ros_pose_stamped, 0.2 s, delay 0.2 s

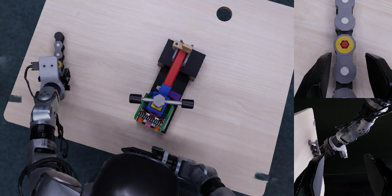R 119 70 121, -2 100 2, 2 -2 100, 46. L 277 338 32, 66 22 -72, 34 -94 2, 40. Camera 112 11 1082, 16 5 -99, 32 -95 0
right_pose: {position: {x: 0.1194, y: 0.0703, z: 0.1215}, orientation: {x: 0.002, y: -0.700, z: -0.714, w: 0.014}}
right_gripper: {position: 0.0465}
left_pose: {position: {x: 0.2767, y: 0.3381, z: 0.0324}, orientation: {x: -0.912, y: -0.163, z: -0.372, w: 0.055}}
left_gripper: {position: 0.0401}

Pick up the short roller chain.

right_pose: {position: {x: 0.1135, y: 0.0700, z: 0.1167}, orientation: {x: 0.005, y: -0.708, z: -0.706, w: 0.018}}
right_gripper: {position: 0.0469}
left_pose: {position: {x: 0.2835, y: 0.3449, z: 0.0241}, orientation: {x: -0.912, y: -0.162, z: -0.372, w: 0.059}}
left_gripper: {position: 0.0406}
